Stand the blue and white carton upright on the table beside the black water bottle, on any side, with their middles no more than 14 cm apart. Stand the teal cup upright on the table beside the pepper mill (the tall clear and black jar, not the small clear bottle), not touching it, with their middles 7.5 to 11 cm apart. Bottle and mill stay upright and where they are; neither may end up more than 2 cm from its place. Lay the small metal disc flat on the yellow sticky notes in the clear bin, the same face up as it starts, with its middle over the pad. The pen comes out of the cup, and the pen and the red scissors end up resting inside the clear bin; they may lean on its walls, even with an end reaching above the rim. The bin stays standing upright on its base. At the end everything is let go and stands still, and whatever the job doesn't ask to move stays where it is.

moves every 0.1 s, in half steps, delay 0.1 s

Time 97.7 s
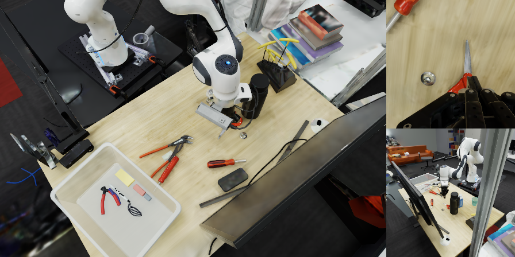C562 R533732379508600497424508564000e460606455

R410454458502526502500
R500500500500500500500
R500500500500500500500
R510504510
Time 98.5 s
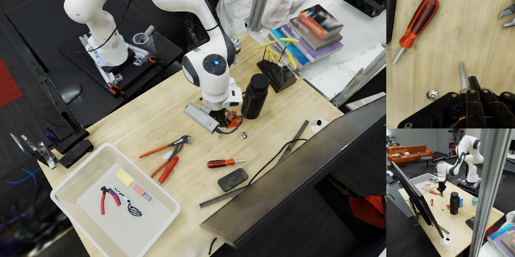C562 R527729375508600496429509570000e457603455

R524510516506494500540
R542526532510490502538
R556544546514486502529
R548540538514486502519
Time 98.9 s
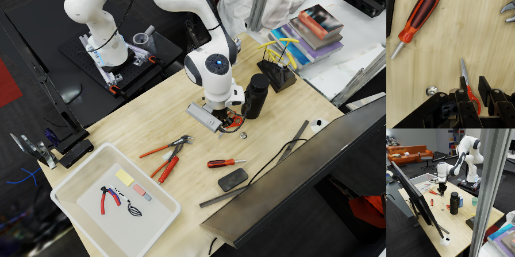C562 R531731378507600498427507568032e459604455

R546554532514488502510
R544564528516488500500
R536556522514490498500
R532560518514490498500
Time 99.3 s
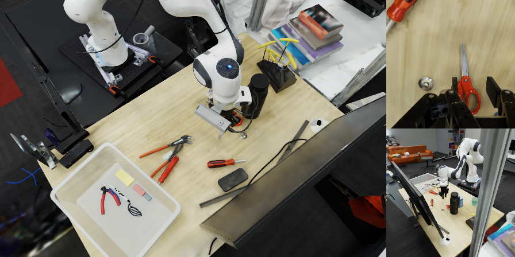C562 R536739383505600502424503564042e463610454

R526558516512492498500
R524554514512492498500
R520540512510494498500
R518534508508494496500
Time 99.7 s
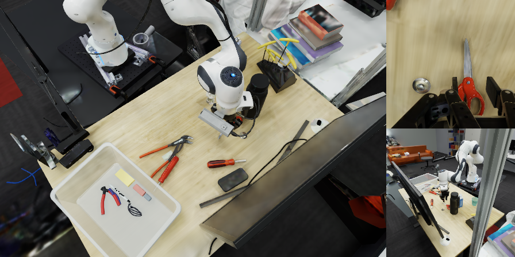C562 R538747385504600504422501563042e466615452

R514530508508494496500
R514526506508494496500
R512526506506496496500
R512524504506496494500
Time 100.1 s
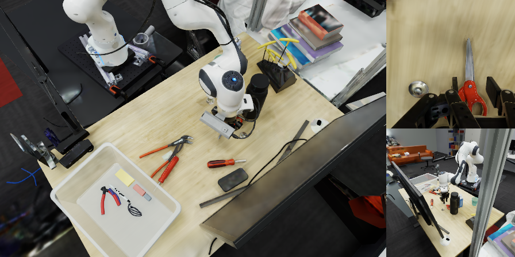C562 R539751385504600505422499562042e468618451

R512522504506496494500
R512522504506496494500
R512522502504496494500
R512516502504496494500
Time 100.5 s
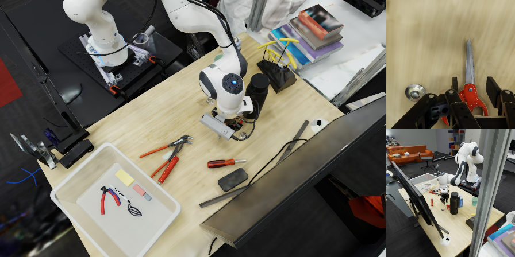C562 R538753385503600507422499562042e468619450

R514512502504496494500
R514508500504498494500
R514504500504498494500
R512504500504498494500
